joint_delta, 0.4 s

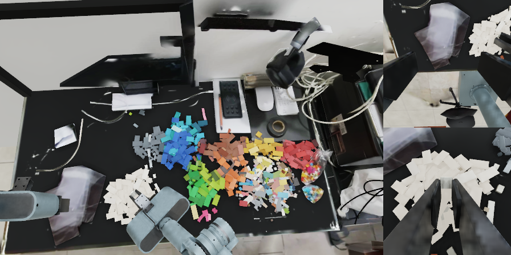R joints 161 -113 -122 -47 13 43 -10, 476 222 29, 43 55 -72, 70 -71 -12, 14. L joints -150 -88 104 -113 -8 131 -17, 457 404 192, 2 -1 -100, -1 -100 1, 88. Camera 432 72 810, 31 -3 -95, -5 -100 1

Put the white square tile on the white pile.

R500500500501500497500511 L500500500500500500500499
